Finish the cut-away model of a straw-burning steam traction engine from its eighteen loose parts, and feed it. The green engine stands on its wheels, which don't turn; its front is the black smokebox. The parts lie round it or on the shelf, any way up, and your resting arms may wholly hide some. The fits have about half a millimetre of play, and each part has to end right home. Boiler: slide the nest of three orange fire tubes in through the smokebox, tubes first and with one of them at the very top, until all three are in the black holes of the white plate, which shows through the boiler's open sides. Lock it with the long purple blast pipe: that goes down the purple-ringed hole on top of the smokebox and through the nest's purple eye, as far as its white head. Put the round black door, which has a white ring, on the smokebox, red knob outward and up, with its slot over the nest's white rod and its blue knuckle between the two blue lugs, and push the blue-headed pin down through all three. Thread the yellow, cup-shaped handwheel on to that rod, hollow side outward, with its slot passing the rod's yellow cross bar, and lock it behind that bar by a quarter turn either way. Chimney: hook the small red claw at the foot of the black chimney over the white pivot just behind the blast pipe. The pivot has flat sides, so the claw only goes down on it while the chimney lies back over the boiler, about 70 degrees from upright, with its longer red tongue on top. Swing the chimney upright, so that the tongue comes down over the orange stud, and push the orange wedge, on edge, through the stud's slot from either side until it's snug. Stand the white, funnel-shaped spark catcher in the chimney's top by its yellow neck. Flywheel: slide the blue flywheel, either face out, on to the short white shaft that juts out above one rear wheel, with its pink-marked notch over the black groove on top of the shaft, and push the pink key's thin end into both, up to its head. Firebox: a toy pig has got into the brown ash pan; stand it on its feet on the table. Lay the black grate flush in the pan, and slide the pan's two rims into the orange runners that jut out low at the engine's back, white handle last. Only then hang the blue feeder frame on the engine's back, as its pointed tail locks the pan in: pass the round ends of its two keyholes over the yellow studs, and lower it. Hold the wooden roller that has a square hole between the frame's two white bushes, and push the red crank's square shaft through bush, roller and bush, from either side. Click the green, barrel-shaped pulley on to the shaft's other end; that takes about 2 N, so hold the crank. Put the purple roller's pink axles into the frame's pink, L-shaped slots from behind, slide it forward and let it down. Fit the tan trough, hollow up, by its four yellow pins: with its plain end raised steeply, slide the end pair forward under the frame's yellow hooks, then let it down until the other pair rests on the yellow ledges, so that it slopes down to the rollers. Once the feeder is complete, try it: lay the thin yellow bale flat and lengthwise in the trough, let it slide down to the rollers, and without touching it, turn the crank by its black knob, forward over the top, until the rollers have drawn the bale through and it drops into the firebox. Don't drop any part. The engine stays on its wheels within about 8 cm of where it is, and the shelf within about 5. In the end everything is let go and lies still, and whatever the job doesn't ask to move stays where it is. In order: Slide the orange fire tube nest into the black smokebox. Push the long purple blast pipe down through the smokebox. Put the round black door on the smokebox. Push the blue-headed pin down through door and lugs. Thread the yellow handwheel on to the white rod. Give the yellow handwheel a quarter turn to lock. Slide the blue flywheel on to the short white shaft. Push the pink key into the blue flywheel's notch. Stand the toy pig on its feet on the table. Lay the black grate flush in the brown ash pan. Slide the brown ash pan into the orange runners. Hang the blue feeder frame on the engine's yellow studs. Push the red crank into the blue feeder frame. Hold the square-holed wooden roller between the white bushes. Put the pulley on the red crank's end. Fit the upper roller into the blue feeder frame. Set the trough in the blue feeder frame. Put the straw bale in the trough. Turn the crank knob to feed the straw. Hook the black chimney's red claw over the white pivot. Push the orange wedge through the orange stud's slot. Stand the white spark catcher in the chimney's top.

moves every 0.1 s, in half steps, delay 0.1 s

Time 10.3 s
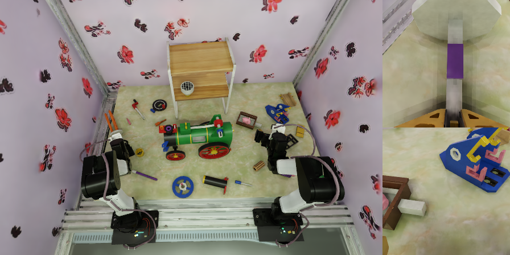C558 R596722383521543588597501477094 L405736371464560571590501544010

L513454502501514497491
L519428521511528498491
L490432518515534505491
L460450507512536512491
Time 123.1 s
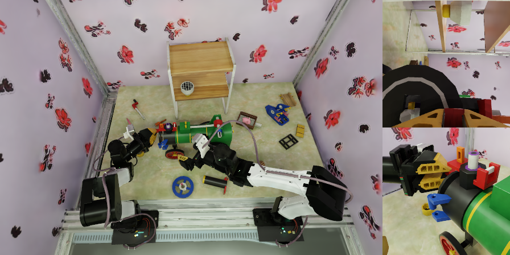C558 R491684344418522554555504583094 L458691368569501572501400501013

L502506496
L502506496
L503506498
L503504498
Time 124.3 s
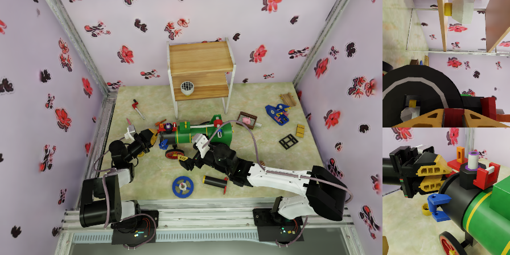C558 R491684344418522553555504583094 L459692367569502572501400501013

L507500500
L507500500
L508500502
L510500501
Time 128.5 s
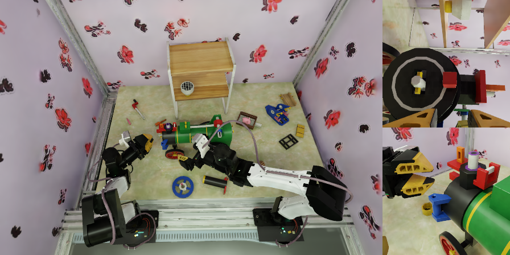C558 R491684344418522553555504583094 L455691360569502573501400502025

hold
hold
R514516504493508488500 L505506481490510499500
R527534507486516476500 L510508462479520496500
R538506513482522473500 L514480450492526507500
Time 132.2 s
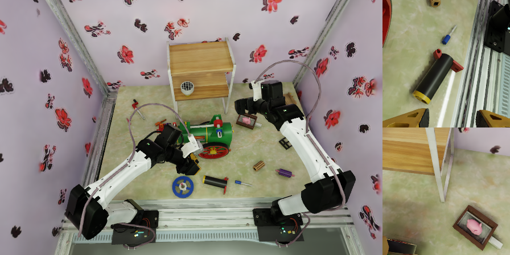C558 R558670391480563575597501526094 L508694325573568491521465409037

L555522495527530530500
L557526494527530530500
L558528496527530530500
L558532496527530530500
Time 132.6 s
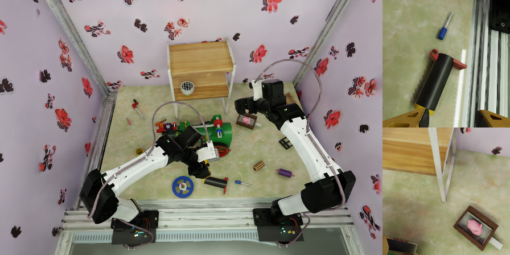C558 R558669391479564574596501527094 L518699323560579487508478403037

L559534498528530532500
L560538499528530532500
L561542501528532532500
L561546506526530529500
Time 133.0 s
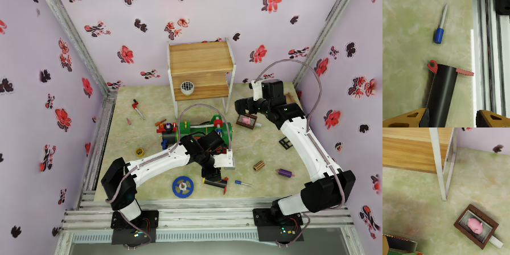C558 R558670391478565573596501528094 L529706322546588488493490401037

L558546508524526525500
L549540508522522522500
L539534507516516516500
L530526508512512512500
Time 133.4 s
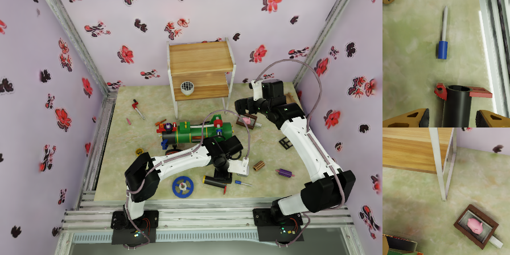C558 R558670391478564573596501528094 L539714323537593491480498402037

L525524506508506509500
L522520506507506508500
L520516502504504507500
L519512501504504507500
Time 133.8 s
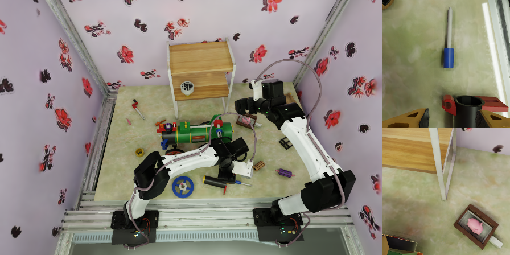C558 R558670391478564573596501528094 L542718324534594492477500403037

L519510501505502504500
L518512499503502505500
L517512497503502505500
L516512500503502505500
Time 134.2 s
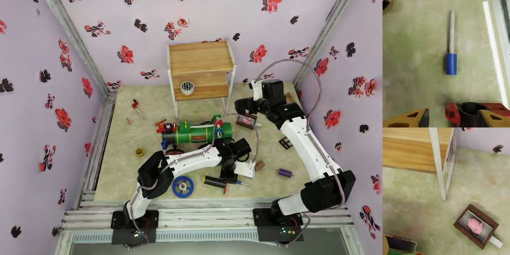C558 R558670391478564573596501528094 L544720324533594492476500403037

L512508497503502505500
L510502497
L508500498
L507498496
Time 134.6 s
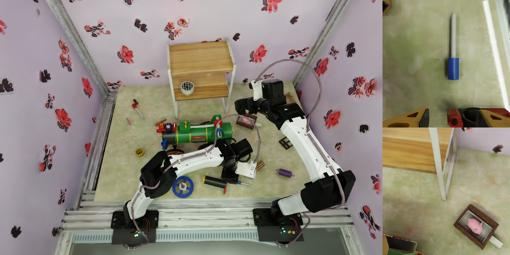C558 R558670391478564573596501528094 L545720325533594492475500403037

L505500497
L505500497
L503500498
hold
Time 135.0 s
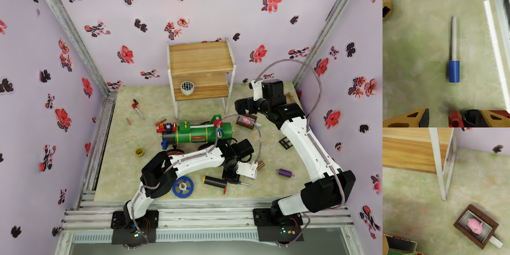C558 R558670391478564573596501528094 L546720324532594493474501403037

L497504499
L497502499
hold
hold
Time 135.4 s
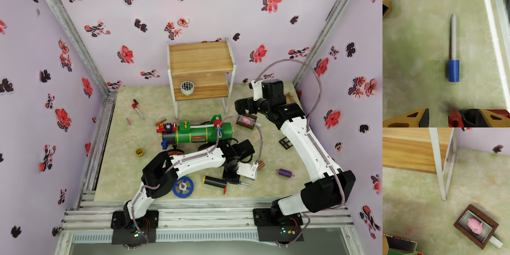C558 R558670391478564573596501528094 L546721324531595493474501403037

hold
hold
L514520501501498497500
L524538502503496494500
L524556497502496496500
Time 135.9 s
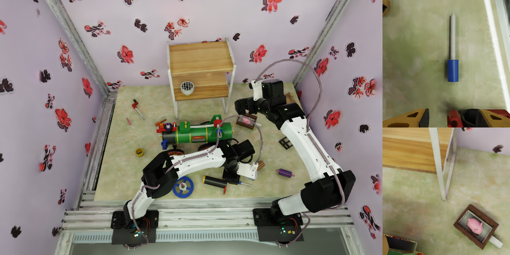C558 R558670391478564573596501528094 L546722324530595493474500403037

L520560495501496497500
L514558496
L511550498
L509540499501496497500
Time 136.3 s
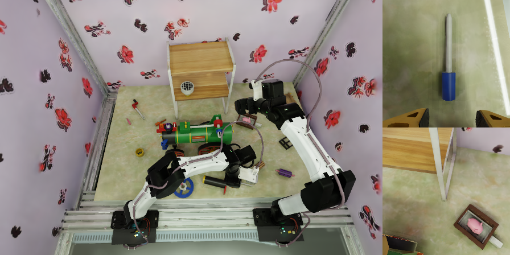C558 R558670391478564573596501528094 L548730322529595492475500403037

L508526502
L508518502
L505512504
L504512502
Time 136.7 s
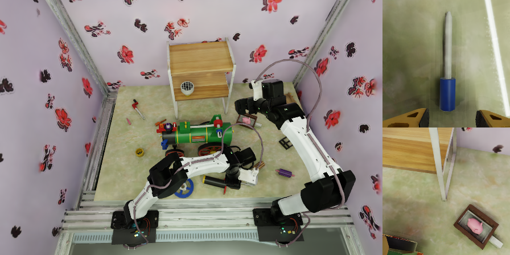C558 R558670391478564573596501528094 L549732322529595492476500403037

L504512502
L503512501
L503516501
L504518500
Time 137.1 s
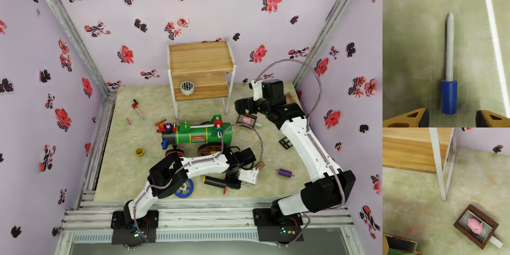C558 R558670391478564573596501528094 L549733322530595493476500403037

L507516500
L509518499
L506518499
L506518499
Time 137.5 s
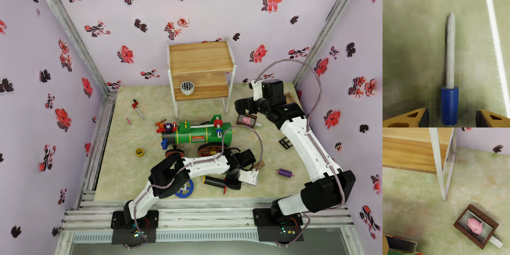C558 R558670391478564573596501528094 L550736322530595493477500403037

L504512500
L502508499
hold
hold
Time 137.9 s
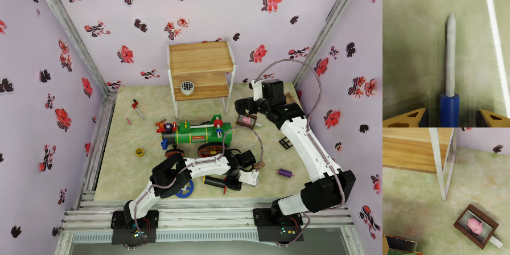C558 R558670391478564573596501528094 L550737322530595493477500403037

L500502500500500500463
L500502500500500500464
L500502500500500500484
L499502498500500500489
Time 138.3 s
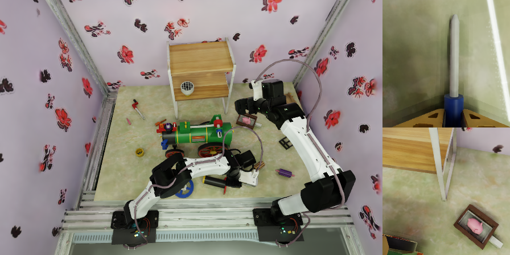C558 R558670391478564573596501528094 L550737322530595493477501403012

L499500498500500500489
L497500499500500500489
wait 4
R475508482487492505500 L485482495498500508490
R451514464477484511500 L473464493496500514490
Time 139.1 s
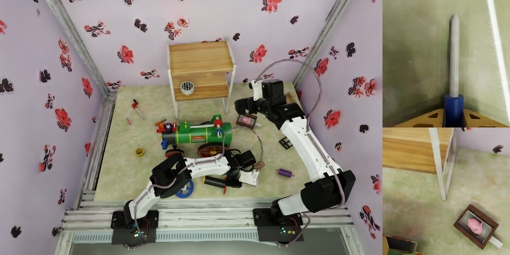C558 R558669391478564574596501528094 L551737322531595493477501403012

R453516463477484511500 L473464493496500514490
R437522456470480516500 L461440497507502512490
R423520452466478518500 L454418504516504507490
R416512452466476518500 L444402507520504507490
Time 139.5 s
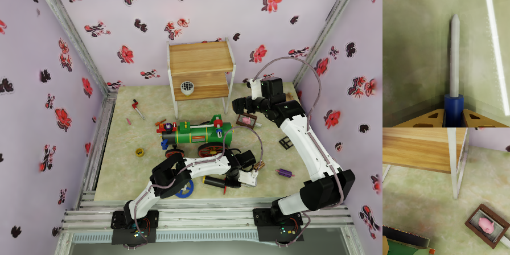C558 R552667389469567568594508534094 L547736322525597494477500403012

R414510449465476519500 L431394513526508508490
R419512445465476519500 L423398520528510512490
R419514445463476520500 L410412521528512516490
R439520452467480515500 L424434517523512515490
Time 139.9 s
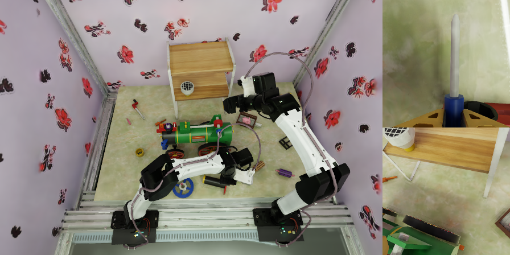C558 R540664385456568558588520543094 L539724324522597505475511404012

R436516450467480515500 L422436521524512516490
R427514448465478516500 L418430527526514517490
R419508445464476517500 L412426528527514519490
R413508442462472518500 L406416530529514522490
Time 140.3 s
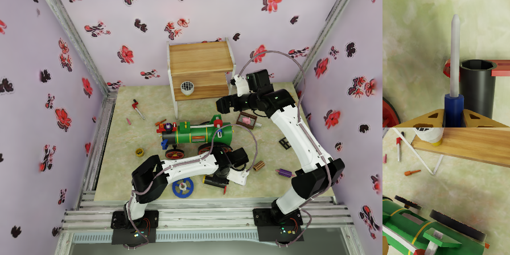C558 R530662382446569548582530549094 L530719325515598514468518407012

R413508440460472519500 L402416535530514524490
R421510440459474517500 L405424535529514525490
R419510437459474517500 L399428534530514527490
R416508436457472518500 L397426535529514529490
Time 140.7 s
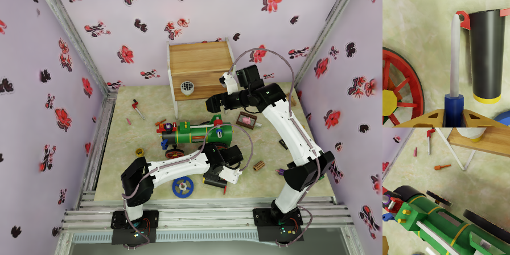C558 R518660379434567534572543555094 L520711330508596526461527412012

R424510438459474517500 L404430531526514529490
R424508445464474514500 L403426532527514530490
R423508452468476512500 L398426532528514532490
R432508459471480510500 L405432528524512530490
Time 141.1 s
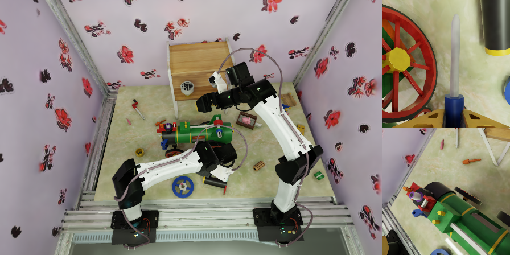C558 R508657376426564522563553557094 L511705333500593536453532418012

R454516462474486504500 L402428530526512533490
R479522464477490500500 L397424530526514536490
R492522467478494499500 L406432525522512533490
R493522469480494498500 L401428526524512537490
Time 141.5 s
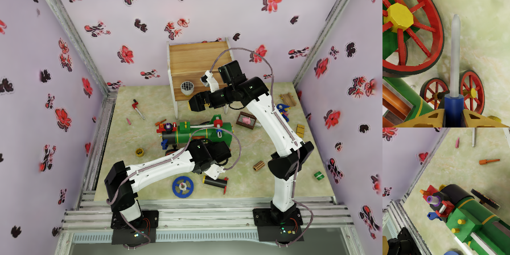C558 R502656375423561516558557558094 L500697338490587548444535425012

R494522471482494497500 L399426525526512540490
R494522471482494497500 L410434521521510536490
R495522475485494497500 L404428522522510541490
R494518482487496498500 L400424524524512544490
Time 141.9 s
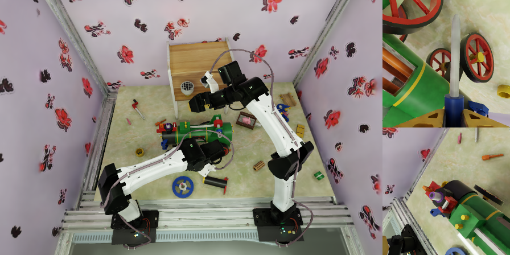C558 R502657372423562512557560557094 L492691341481580557436533431012

R497516490492498498500 L413434518520510537490
R498516497494500497500 L409430519520510542490
R500514500 L406424518522510545490
R498512501 L398420520523510551490
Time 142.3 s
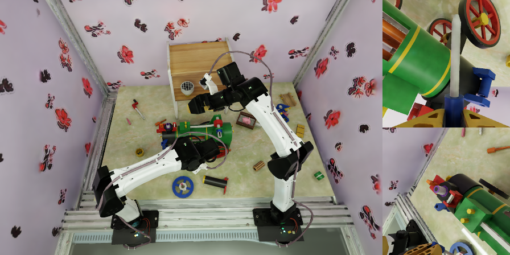C558 R501658371423563510556561555094 L484685345473571564428529437012

R501508502 L397416521524508556490
L402416523525508557490
L411422522525508557490
L428434515518506547490
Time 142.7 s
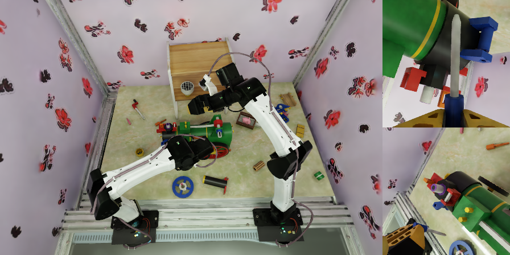C558 R501659371423563509557562554094 L474678349462558572420519443012

L441440518520504542490
L453444523521502539490
L458450520519502533490
L468462517515500526490
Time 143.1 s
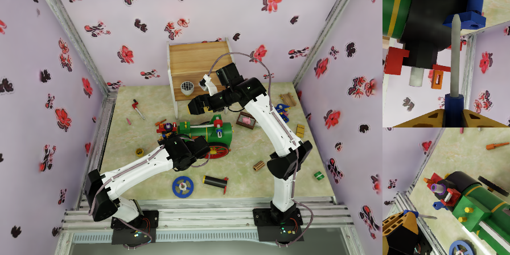C558 R501659371423563509557562554094 L469675351455547576416508446012

L474472511511500519490
L476480507507498517490
L478486506506498515490
L479488508505498516490
